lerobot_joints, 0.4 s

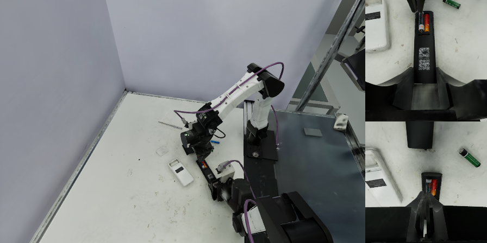R joints 35 98 66 -57 14 91, 249 -132 51, 15 -17 -97, -82 -57 -3, 0. L joints -69 103 23 57 -13 -6, 173 -43 19, 53 -76 -38, -82 -58 1, 40. Camera 234 381 826, 12 -67 -73, -98 -19 1
{"right_j1.pos": 35.1, "right_j2.pos": 98.2, "right_j3.pos": 65.8, "right_j4.pos": -56.6, "right_j5.pos": 13.5, "right_j6.pos": 91.1, "right_grip.pos": 0, "left_j1.pos": -68.8, "left_j2.pos": 103.4, "left_j3.pos": 22.9, "left_j4.pos": 57.4, "left_j5.pos": -12.7, "left_j6.pos": -6.4, "left_grip.pos": 45}

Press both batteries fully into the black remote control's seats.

{"right_j1.pos": 34.5, "right_j2.pos": 97.0, "right_j3.pos": 64.3, "right_j4.pos": -54.8, "right_j5.pos": 10.2, "right_j6.pos": 89.2, "right_grip.pos": 0, "left_j1.pos": -68.7, "left_j2.pos": 104.1, "left_j3.pos": 22.2, "left_j4.pos": 52.6, "left_j5.pos": -13.3, "left_j6.pos": -6.9, "left_grip.pos": 22}
